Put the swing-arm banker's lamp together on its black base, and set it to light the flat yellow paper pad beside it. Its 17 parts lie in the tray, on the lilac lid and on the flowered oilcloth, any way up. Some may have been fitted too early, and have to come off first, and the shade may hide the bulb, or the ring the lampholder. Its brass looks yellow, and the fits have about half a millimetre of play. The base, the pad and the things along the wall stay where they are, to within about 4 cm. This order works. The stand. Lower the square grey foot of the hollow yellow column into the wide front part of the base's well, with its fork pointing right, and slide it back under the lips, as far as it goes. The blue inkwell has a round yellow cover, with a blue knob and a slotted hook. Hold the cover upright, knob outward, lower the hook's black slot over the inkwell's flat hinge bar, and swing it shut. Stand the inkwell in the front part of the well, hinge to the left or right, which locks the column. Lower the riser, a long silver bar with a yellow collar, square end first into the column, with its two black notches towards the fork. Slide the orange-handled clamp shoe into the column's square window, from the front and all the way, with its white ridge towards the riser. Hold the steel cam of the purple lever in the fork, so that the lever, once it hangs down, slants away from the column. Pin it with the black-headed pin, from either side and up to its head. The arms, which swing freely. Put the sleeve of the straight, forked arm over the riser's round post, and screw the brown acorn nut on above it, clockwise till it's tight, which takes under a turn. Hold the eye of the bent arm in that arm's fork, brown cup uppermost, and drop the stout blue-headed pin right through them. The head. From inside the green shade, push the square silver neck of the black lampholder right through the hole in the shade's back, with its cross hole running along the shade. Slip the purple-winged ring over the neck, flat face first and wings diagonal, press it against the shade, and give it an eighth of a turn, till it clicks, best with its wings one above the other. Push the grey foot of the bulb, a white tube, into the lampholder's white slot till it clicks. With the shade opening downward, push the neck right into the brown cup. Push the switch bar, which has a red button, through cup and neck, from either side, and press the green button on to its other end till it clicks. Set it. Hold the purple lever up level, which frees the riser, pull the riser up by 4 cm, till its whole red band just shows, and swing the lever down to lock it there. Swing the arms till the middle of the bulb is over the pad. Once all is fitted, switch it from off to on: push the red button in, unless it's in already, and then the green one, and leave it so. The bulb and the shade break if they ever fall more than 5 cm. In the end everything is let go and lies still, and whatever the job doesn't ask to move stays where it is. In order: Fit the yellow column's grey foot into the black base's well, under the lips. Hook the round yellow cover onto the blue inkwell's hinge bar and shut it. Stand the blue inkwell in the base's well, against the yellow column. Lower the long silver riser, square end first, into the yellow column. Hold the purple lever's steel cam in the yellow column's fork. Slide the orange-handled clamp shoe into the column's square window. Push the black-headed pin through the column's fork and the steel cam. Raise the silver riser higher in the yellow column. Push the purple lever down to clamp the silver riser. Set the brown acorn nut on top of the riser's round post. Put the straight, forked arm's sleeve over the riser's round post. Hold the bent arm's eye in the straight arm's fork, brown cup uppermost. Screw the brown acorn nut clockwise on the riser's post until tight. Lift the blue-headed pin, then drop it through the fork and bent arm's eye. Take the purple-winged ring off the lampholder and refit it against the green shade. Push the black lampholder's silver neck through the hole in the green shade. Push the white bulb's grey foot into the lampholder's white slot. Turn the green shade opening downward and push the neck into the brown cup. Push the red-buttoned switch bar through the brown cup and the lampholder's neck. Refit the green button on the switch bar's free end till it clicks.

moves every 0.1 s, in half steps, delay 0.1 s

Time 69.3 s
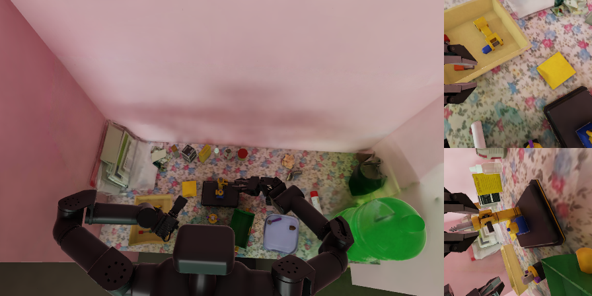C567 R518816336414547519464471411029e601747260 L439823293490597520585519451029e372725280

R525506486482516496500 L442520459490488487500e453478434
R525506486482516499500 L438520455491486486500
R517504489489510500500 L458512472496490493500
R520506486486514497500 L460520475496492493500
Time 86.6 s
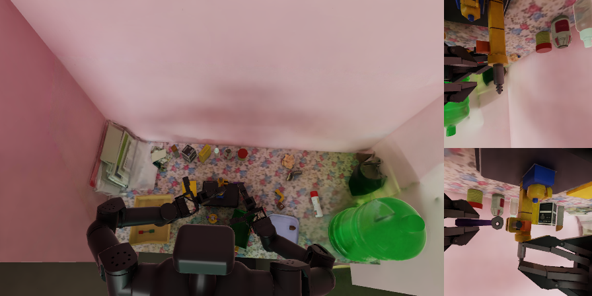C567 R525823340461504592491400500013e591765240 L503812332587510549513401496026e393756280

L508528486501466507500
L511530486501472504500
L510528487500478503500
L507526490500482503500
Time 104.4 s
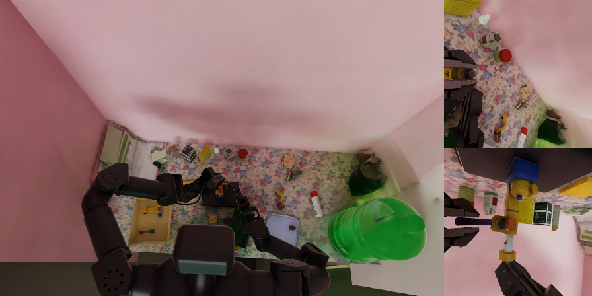C567 R517822340461504592489401500017e587768241 L501803343566557548559500419017e399718305

L501490501
L501494501
L501496501
L501496501
L501496501
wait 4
R500500500500500500505
R501500499500500500505
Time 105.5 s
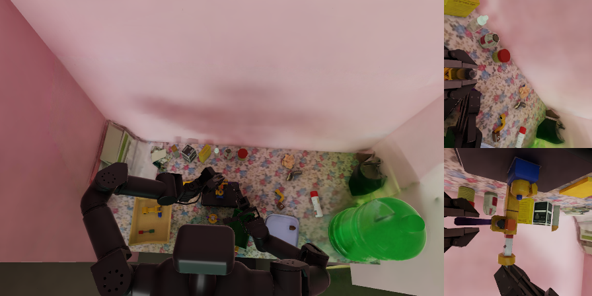C567 R517822340461504592489401500017e587768241 L501802343566557548559500419017e398717305

R508500483
R517500466499498501500
R513502473
R508502489484498507500
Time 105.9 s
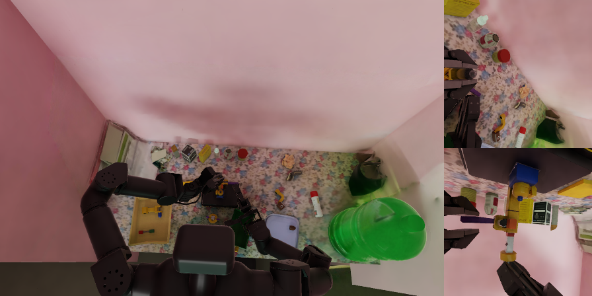C567 R519822336461504592490401500021e590766240 L501802343566557549559500419017e398717305

R504500496472496514500
R508494503468496516486
R507492510469496514486
R506490511470496516491
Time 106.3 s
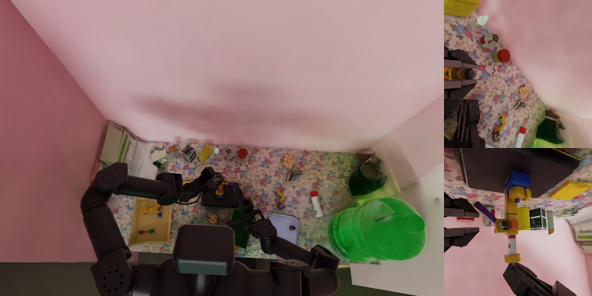C567 R520824335457519588499402521012e595762239 L501802343566557549559500419017e398717305

R507490510469496514500
R507490510469496514500
R507490513470496516500
R507492513470496516500
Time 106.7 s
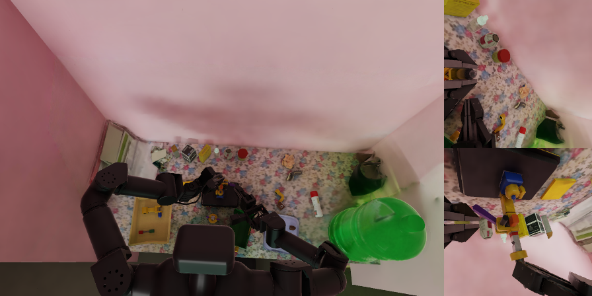C567 R520823336452535580509411544005e600757241 L501802343566557549559500419017e398717305

R507490513469496514500
R507490513469496514500
R506490514470496516500
R509492514472496514500
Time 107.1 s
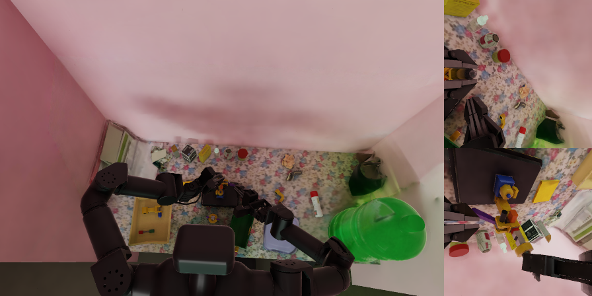C567 R520823337444547568516426565005e602754244 L501802343566557549559500419017e398717305

R510494513470498513500
R510494513469498514500
R509492514469496514500
R510492516469496514500
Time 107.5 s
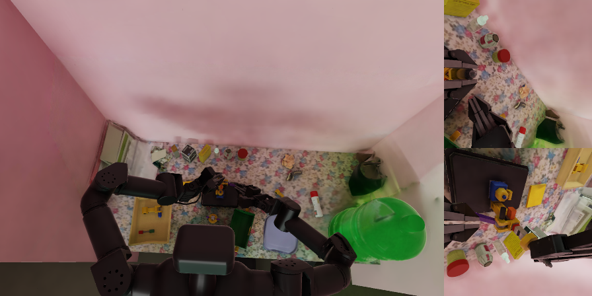C567 R521823337437556554521446581005e603752247 L501802343566557549559500419017e398717305

R506492514470498516500
R506494514470498516500
R504494513469496514500
R504492516469496514500
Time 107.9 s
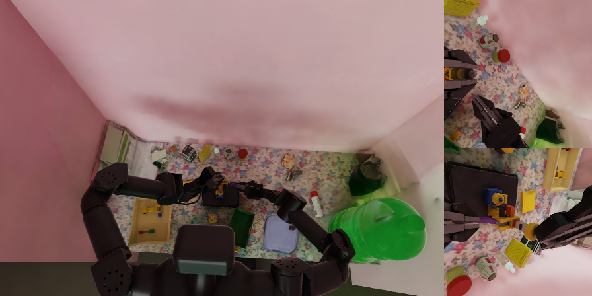C567 R522822338428560535523472593005e601752251 L501802343566557549559500419017e398717305

R504492516470498516500
R504492516470498516500
R504494513468498516500
R503494514483500509500
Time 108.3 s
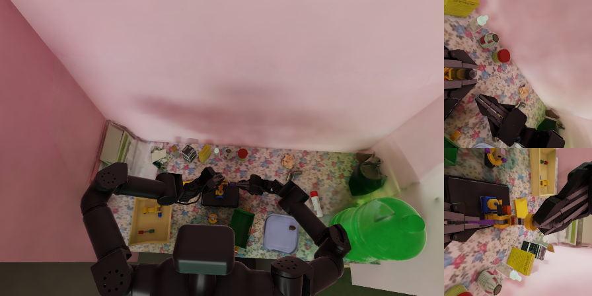C567 R523822339421558521522495597005e599753256 L501802343566557549559500419017e398717305

R503496511
R499498504
hold
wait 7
R500506500
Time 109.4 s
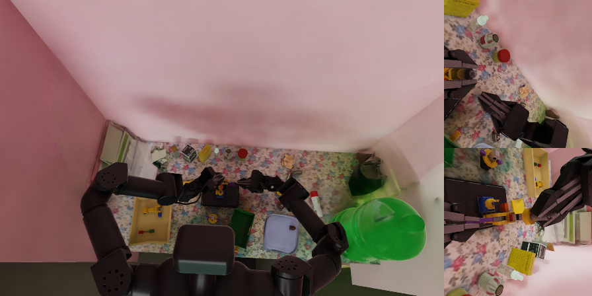C567 R523821340420557519522499597005e597754258 L501802343566557549559500419017e398717305

R499512501
R497512500
R496512499
R496514499
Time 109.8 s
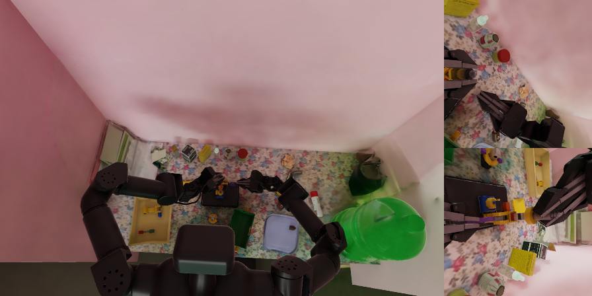C567 R522823341420557519523499597005e596754258 L501802343566557549559500419017e398717305

R496514499
R497514497
R497516497
R497516497
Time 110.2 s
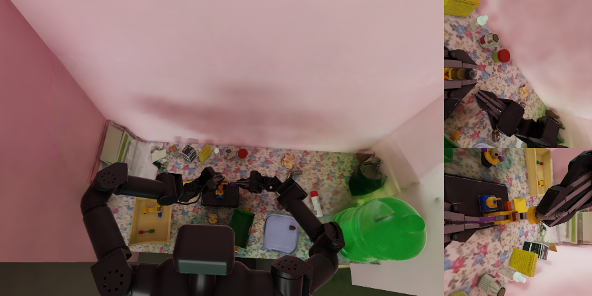C567 R522825341420557519522499597005e595755259 L501802343566557549559500419017e398717305

R497516497
R496516499
R497514497
R496514496
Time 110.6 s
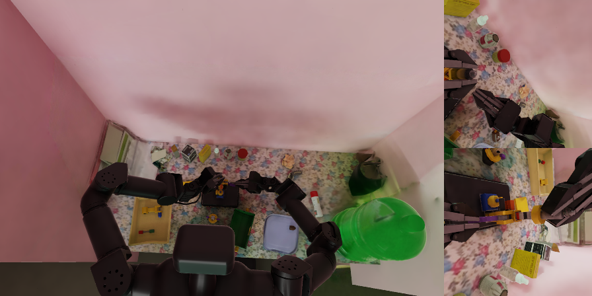C567 R521827341420557519523499597005e593757259 L501802343566557549559500419017e398717305

R497516497
R496516496
R494514497
R494516497
